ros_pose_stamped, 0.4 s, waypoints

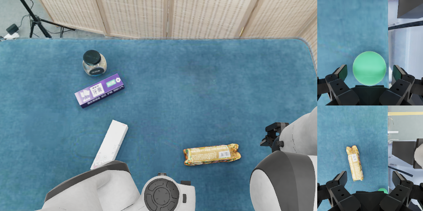R 329 -256 303, -3 -2 -100, -100 -1 3, 85. L 242 -15 43, 0 -1 -100, -100 -1 0, 85. Camera 232 -8 851, 38 3 -92, 6 -100 0
right_pose: {position: {x: 0.3288, y: -0.2562, z: 0.3034}, orientation: {x: 0.710, y: -0.704, z: -0.003, w: 0.018}}
right_gripper: {position: 0.0850}
left_pose: {position: {x: 0.2416, y: -0.0148, z: 0.0431}, orientation: {x: 0.711, y: -0.703, z: 0.003, w: 0.001}}
left_gripper: {position: 0.0850}

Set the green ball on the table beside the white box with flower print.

left_pose: {position: {x: 0.2428, y: -0.0162, z: 0.0331}, orientation: {x: 0.711, y: -0.704, z: 0.003, w: 0.000}}
